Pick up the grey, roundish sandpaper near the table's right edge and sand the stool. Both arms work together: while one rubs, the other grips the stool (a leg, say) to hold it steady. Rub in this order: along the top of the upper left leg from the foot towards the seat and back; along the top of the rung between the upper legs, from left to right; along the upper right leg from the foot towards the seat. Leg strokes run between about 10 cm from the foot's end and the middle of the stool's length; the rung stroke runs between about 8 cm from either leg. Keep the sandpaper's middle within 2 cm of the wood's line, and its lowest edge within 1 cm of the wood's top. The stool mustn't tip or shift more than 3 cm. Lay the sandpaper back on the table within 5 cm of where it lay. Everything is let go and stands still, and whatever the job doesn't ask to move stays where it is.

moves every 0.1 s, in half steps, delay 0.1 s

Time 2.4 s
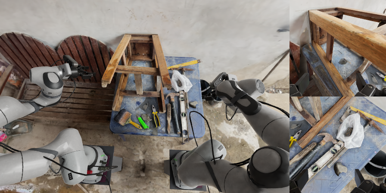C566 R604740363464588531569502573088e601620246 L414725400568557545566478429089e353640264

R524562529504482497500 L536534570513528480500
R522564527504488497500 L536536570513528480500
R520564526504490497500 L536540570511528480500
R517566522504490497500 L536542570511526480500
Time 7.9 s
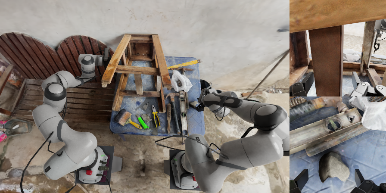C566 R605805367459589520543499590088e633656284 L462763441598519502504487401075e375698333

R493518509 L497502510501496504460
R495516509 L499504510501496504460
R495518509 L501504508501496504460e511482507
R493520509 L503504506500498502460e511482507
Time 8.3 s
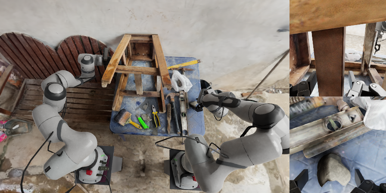C566 R603807368459589520543499590088e634658286 L461763442598520503506487401054e375697333

R493518509 L504504501500500502460
R495514509 L504502499500500502460
R499508508 L502504500500500502460
R501504508 L502504498502500500460
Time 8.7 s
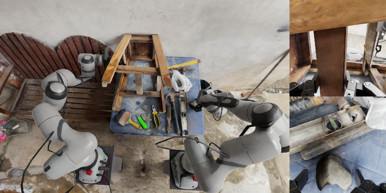C566 R602809368458589520543499590088e634660287 L462763443598521504506487401048e376695334

R503502506 L502502500
R503500504 L504502499
R501500504 L504502499
L504502499
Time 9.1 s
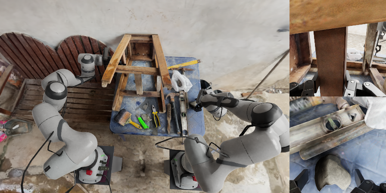C566 R603809369459589520544500590088e634660287 L462763443598521504506487401048e376695334

L504502499
L504502499
L504502499
L504502499
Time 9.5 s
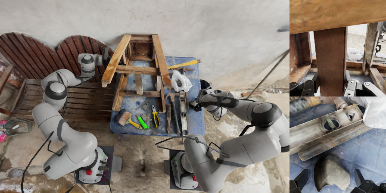C566 R603809369459589521545500589088e634660287 L462763443598520504506487401048e376695334

L504502499
L504502499
R500500500500500498460 L504502499
R500500500500500498460
R500500500498500498460
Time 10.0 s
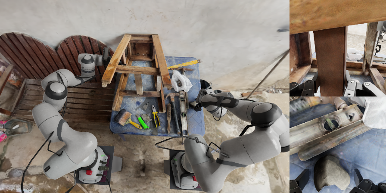C566 R603809369459589521545500589075e634661287 L462763443598520504506488401048e376695334

R502500498498500500460
R502498498498500500460
R502498498500498500460
R502498498500498500460 L504502499
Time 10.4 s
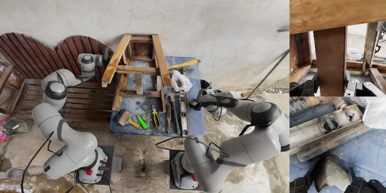C566 R602810369459589521545500589067e634660287 L462763443598520504506488401048e376695334

R502498498
hold
R502498498
hold
R506474497
R508450497
R508404497
R503364494
R481340491
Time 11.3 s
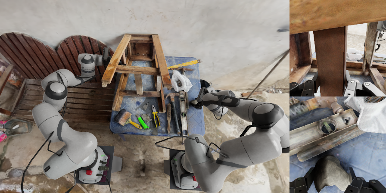C566 R604801372459588522544498590067e632655284 L462763443598520504506488401048e376695334

R460332485494498499490
R439336482494498499490
R429342482492498497490
R429348482492498497490
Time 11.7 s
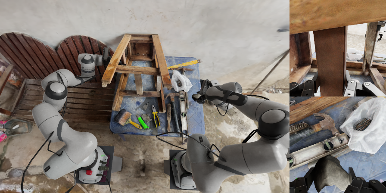C566 R598776375458588522543498590067e626641274 L462763443598520504506488401048e376695334

R433352481492498497490
R435356483494498497490
R437360484494500499490
R438364486494500499490
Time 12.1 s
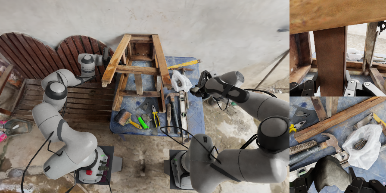C566 R589752377459589520540498592067e616629266 L462763443598520504506488401048e376695334

R436366491494500499490
R430366493
R425366498494500501490
R417366501496498503490
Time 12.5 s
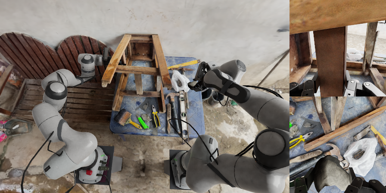C566 R579732378461590519539498592067e608623258 L462763443598520504506488401048e376695334

R412366504
R400368504497500506490
R389370501495502509490
R379380499493512509490
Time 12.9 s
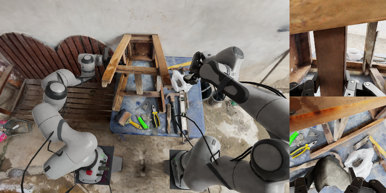C566 R566713380463591517538498592067e603620254 L462763443598520504506488401048e376695334

R370390496491520509490
R378414493489524508490
R387436489489524508490
R400454490489522506490
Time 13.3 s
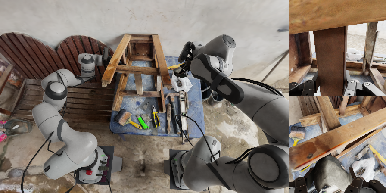C566 R548698381463591519547501588067e599618253 L462763443598520504506488401048e376695334

R428472490491518505490
R426480492490518503490
R420486493490518503490
R408486492491520505490
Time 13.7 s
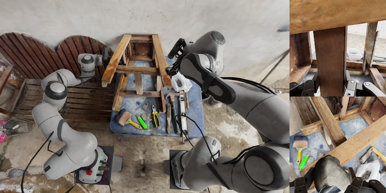C566 R536695380464591519554504584067e595617254 L462763443598520504506488401048e376695334

R421490495493516505490
R417492499493518505490
R411494502495518505490
R399494502495520505490
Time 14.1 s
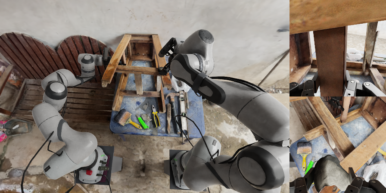C566 R525693379465592518561507579067e590615256 L462763443598520504506488401048e376695334

R413494502495516505490
R409498502495518505490
R406498505493518505490
R396500504493520505490
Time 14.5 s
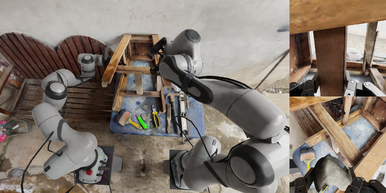C566 R514693379467593519567509574067e584614259 L462763443598520504506488401048e376695334

R412500504495516505490
R408502505495514505490
R406504505495514505490
R398504504495514505490
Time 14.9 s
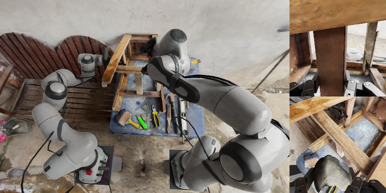C566 R501693379468593519572511569067e577613262 L462763443598520504506488401048e376695334

R412504504497512505490
R408506505497512505490
R406508505497512505490
R396510504497512506490
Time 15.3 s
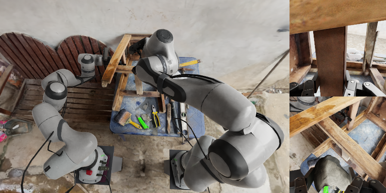C566 R489694379470593519575511565067e570612265 L462763443598520504506488401048e376695334

R412508504497510506490
R410512504497510505490
R406514505495512505490
R398514506495512505490
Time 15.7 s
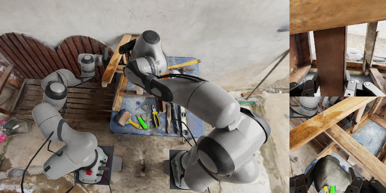C566 R477695380470593519578512561067e562613268 L462763443598520504506488401048e376695334

R412512504497510505490
R408516507497510505490
R404516507495510505490
R402516505495510507490
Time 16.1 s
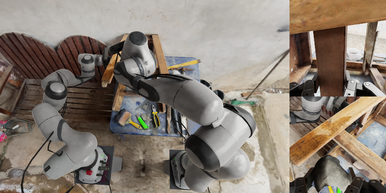C566 R465697380471594520581513558067e554615271 L462763443598520504506488401048e376695334

R412516506495510505490
R422516505497508505490
R432512503497508505490
R439510500495508505490
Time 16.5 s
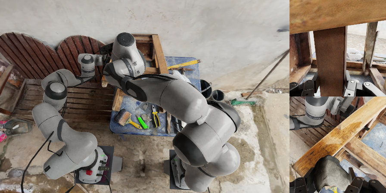C566 R455699381472594520582513555067e546617274 L462763443598520504506488401048e376695334

R447506499495506507490
R455506498495506507490
R463506495495504505490
R465506495495504505490
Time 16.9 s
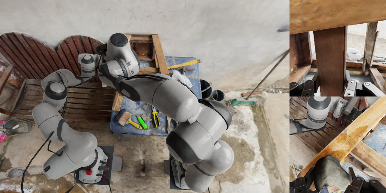C566 R449700382472594521584513553067e542619276 L462763443598520504506488401048e376695334

R467506492495504505490
R466506490495504505490
R470506490495504505490
R476504489495502505490
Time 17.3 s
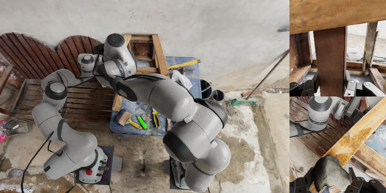C566 R446701382472594521584513552067e540620277 L462763443598520504506488401048e376695334

R481504491495502505490
R486502490495502505490
R488502489495502505490
R488502487495502505490
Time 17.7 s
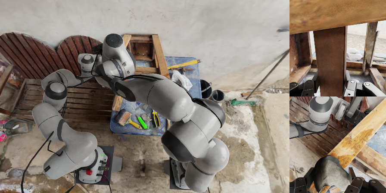C566 R445701382472594521584513552067e539620277 L462763443598520504506488401048e376695334

R488502487495502505490
R490502489494502503490
R495502493
R497502496
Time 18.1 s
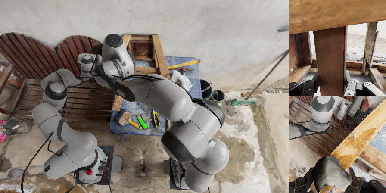C566 R444701381470593520584516551067e539620277 L462763443598520504506488401048e376695334

hold
hold
hold
hold
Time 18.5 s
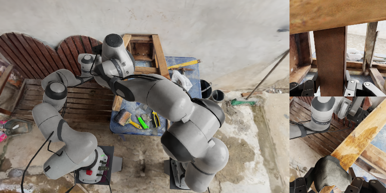C566 R444701381471594519585516551067e538620277 L462763443598520504506488401048e376695334

hold
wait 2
R500522502
R498544500
R502550530
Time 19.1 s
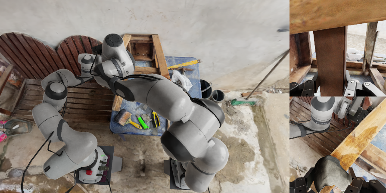C566 R444702381471594518585516550067e538621278 L462763443598520504506488401048e376695334

R506548558
R506534570
R506526588506496503490
R505524594506494503490
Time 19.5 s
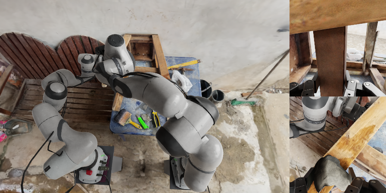C566 R446709388472594517586517549067e534624282 L462763443598520504506488401048e376695334

R506526600506494501490
R501522583504494501490
R501522581504494499490
R499522583502494500490
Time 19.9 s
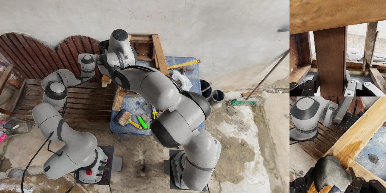C566 R448712400471594518586517549067e530629289 L462763443598520504506488401048e376695334

R505524592502494500490
R503522578502494500490
R503522582502494500490
R502522585502494500490
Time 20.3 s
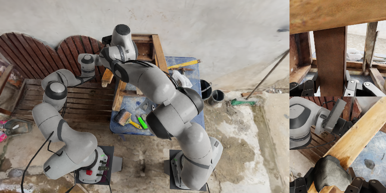C566 R450715412471594518586517549067e528636297 L462763443598520504506488401048e376695334

R505526594504494499490
R503522580504494499490
R504522584504494499490
R504522586502494500490
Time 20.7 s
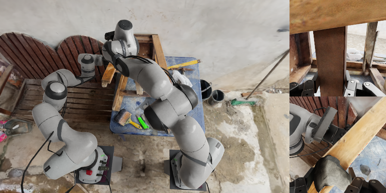C566 R452719423471594518586517549067e526644305 L462763443598520504506488401048e376695334

R507526596502494500490
R504522584504494501490
R492506531504494501490
R479490477504494501490
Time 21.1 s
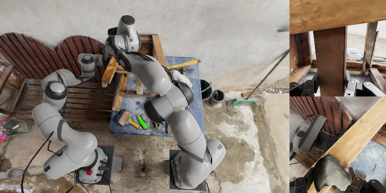C566 R454722434471594518586517548067e526652312 L462763443598520504506488401048e376695334

R470478431504494499490
R474476425504494499490
R482472410
R495470402
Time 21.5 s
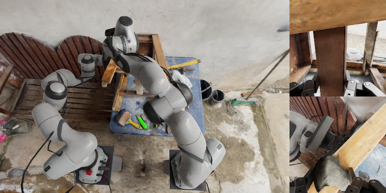C566 R448720427469593517584518551067e525649309 L462763443598520504506488401048e376695334

R504470395
R512474408
R515474403
R516474399503502495490
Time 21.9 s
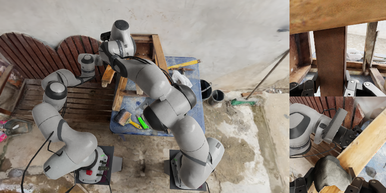C566 R445716415469593517584519551067e526640301 L462763443598520504506488401048e376695334

R516474393503502495490
R516478409505502495490
R515476407506500497490
R515474405506500497490
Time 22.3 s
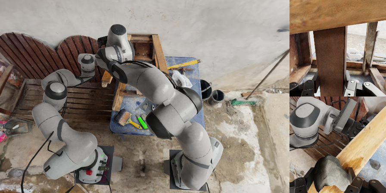C566 R443713403469594516584518551067e528633293 L462763443598520504506488401048e376695334

R514474397506500497490
R516476411506502497490
R513474407506502499490
R513474405506502499490
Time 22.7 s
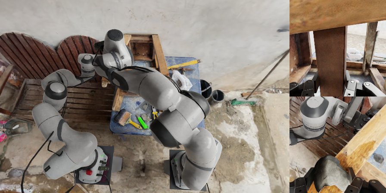C566 R441709391470594516584518551067e532627286 L462763443598520504506488401048e376695334

R514478413506500499490
R535470447506510497490
R554464484507522495490
R577474520507530493490
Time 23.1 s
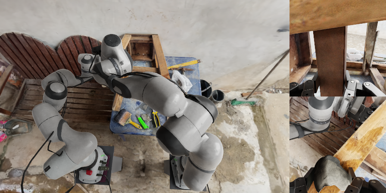C566 R442705383472594517586517547067e536623281 L462763443598520504506488401048e376695334

R590488538505532491490
R595502545503530490490
R575508532503522492490
R571514533501522492490
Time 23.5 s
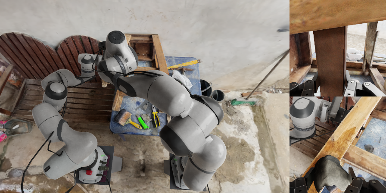C566 R454704391478595522593513533067e538622281 L462763443598520504506488401048e376695334

R570520537501524492490
R577526546501528490490
R561524536503520490490
R548544530503522490490
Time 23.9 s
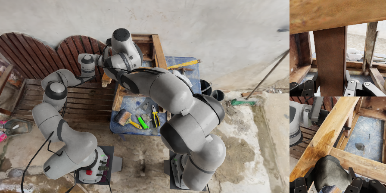C566 R463707397484596524597511521067e538622282 L462763443598520504506488401048e376695334

R536564523503524490490
R529578522503528490490
R525570519505522489490
R520554515505516493490
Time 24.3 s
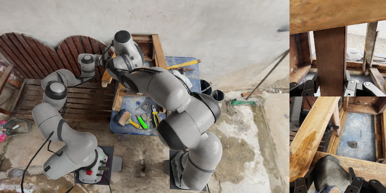C566 R468716400491597523599507508067e536624285 L462763443598520504506488401048e376695334

R538530509507510495490
R557510502508504497490
R582500497508502499490
R602498490506500499490
